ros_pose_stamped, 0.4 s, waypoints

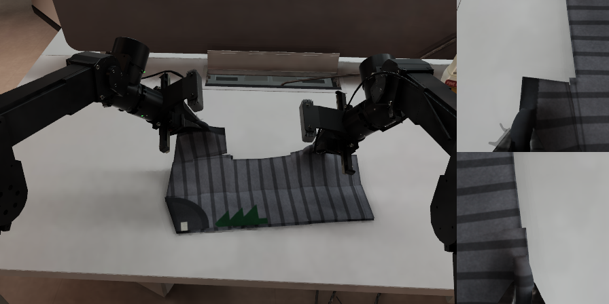R 539 -177 70, 27 51 -82, 95 0 31, 11. L 553 71 104, 31 -70 -64, -94 -13 -32, 12. Camera -33 -36 608, 71 5 -70, 7 -100 0
right_pose: {position: {x: 0.5393, y: -0.1769, z: 0.0701}, orientation: {x: -0.644, y: -0.704, z: -0.291, w: 0.077}}
right_gripper: {position: 0.0108}
left_pose: {position: {x: 0.5532, y: 0.0707, z: 0.1039}, orientation: {x: 0.638, y: -0.644, z: 0.395, w: 0.150}}
left_gripper: {position: 0.0115}

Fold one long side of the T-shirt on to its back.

right_pose: {position: {x: 0.5061, y: -0.1820, z: 0.1167}, orientation: {x: -0.638, y: -0.712, z: -0.284, w: 0.074}}
right_gripper: {position: 0.0000}
left_pose: {position: {x: 0.5089, y: 0.0643, z: 0.1604}, orientation: {x: 0.648, y: -0.636, z: 0.395, w: 0.141}}
left_gripper: {position: 0.0000}
